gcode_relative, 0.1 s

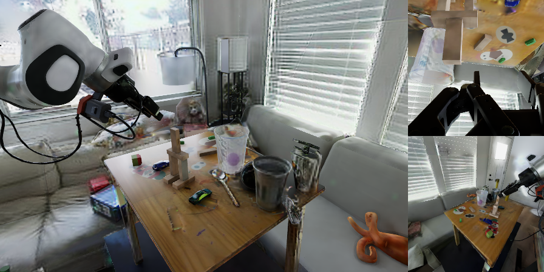R 464 123 218, 69 3 -73, -5 100 0, 50. Camera 127 -451 416, 63 67 -39, 72 -70 -4

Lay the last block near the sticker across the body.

G91 G1 X10.9 Y4.4 Z0.3 A0.1 B1.4 C-0.7 S49.6
